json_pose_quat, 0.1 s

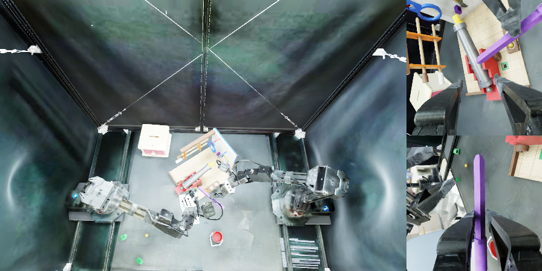R 10 -52 163, -34 82 -46, 39 -32 -86, 13. L 12 28 196, 73 -24 -64, -68 -32 -66, 40. Camera -209 9 1248, 44 -1 -90, 2 -100 2
{"right": {"position": [0.010, -0.052, 0.163], "rotation": [0.518, -0.812, -0.266, 0.039], "gripper": 0.013}, "left": {"position": [0.012, 0.028, 0.196], "rotation": [0.149, -0.708, 0.563, -0.400], "gripper": 0.040}}

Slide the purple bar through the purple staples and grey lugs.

{"right": {"rotation": [0.519, -0.811, -0.266, 0.040], "gripper": 0.000}, "left": {"position": [-0.018, 0.001, 0.209], "rotation": [0.153, -0.668, 0.614, -0.392], "gripper": 0.041}}
